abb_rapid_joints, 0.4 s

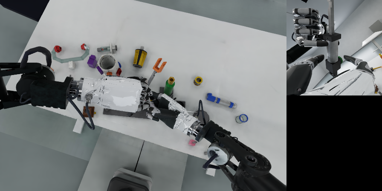R joints 68 -24 -15 77 22 24 13, 363 44 227, -20 90 40, 65 42 -63, 40, tips 0 98 197, -1 168 206, -11 117 143, -31 122 144, -48 129 144. L joints -83 49 3 -106 141 17 -8, 375 47 252, 42 -32 -85, -18 -95 26, 22, tips 26 104 197, 28 158 206, 31 119 145, 49 121 142, 66 128 140. Camera 241 -21 760, 25 12 -96, 36 -93 -2
T_ROB_R: MoveAbsJ [67.8,-24.4,-15.4,76.9,22.2,24.1,12.7], vmax, fine, tool0;
T_ROB_R: g_MoveTo 40.1;
T_ROB_R: Set_thumb [-0.4,97.9,196.8];
T_ROB_R: Set_index [-1.2,167.8,205.8];
T_ROB_R: Set_middle [-11.0,117.1,143.2];
T_ROB_R: Set_ring [-30.5,121.8,144.2];
T_ROB_R: Set_little [-48.0,129.4,144.4];
T_ROB_L: MoveAbsJ [-82.6,48.5,2.8,-106.1,141.3,17.4,-8.4], vmax, fine, tool0;
T_ROB_L: g_MoveTo 22.4;
T_ROB_L: Set_thumb [26.2,104.4,197.3];
T_ROB_L: Set_index [28.1,158.5,205.8];
T_ROB_L: Set_middle [31.2,119.0,145.5];
T_ROB_L: Set_ring [49.5,121.2,142.1];
T_ROB_L: Set_little [66.2,128.2,139.7];

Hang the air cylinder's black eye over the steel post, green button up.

T_ROB_R: MoveAbsJ [68.2,-24.1,-15.2,77.6,22.7,23.3,12.5], vmax, fine, tool0;
T_ROB_R: g_MoveTo 27.8;
T_ROB_R: Set_thumb [-0.4,98.7,196.7];
T_ROB_R: Set_index [-1.2,167.1,205.7];
T_ROB_L: g_MoveTo 0.0;
T_ROB_L: Set_thumb [26.2,104.2,197.3];
T_ROB_L: Set_ring [49.5,121.2,142.0];
